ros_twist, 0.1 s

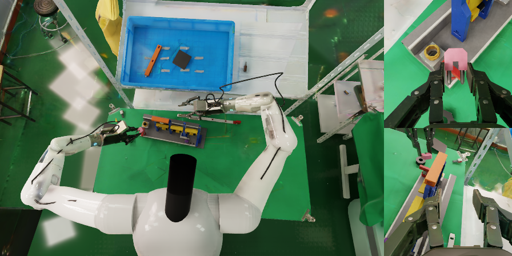R 476 5 262, 9 88 -47, 96 5 28, 42. L 406 250 119, 37 -60 -71, -86 -52 0, 29. Camera 40 -42 1347, 30 -1 -95, -1 -100 1

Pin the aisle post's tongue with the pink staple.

right_twist: {linear: {x: -0.020, y: 0.062, z: -0.047}, angular: {x: -0.23, y: -0.50, z: 0.51}}
right_gripper: {position: 0.042}
left_twist: {linear: {x: -0.038, y: -0.047, z: 0.019}, angular: {x: -0.13, y: -0.24, z: -0.10}}
left_gripper: {position: 0.000}
